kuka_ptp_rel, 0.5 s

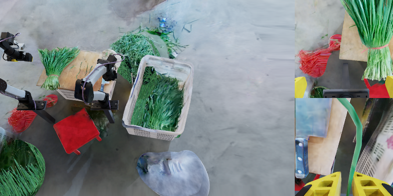R joints -22 61 44 -65 -3 -29, 168 -339 110, 16 -1 -99, 12 -99 3, 12. L joints 0 76 86 -86 0 0, 243 277 252, 24 0 -97, -1 -100 0, 94. Camera -618 -603 1333, 46 0 -89, -1 -100 0

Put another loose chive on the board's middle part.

R: PTP_REL {A1 42.29, A2 4.91, A3 1.15, A4 2.31, A5 5.56, A6 41.17}
R: GRIP(7.9)
L: GRIP(94.4)
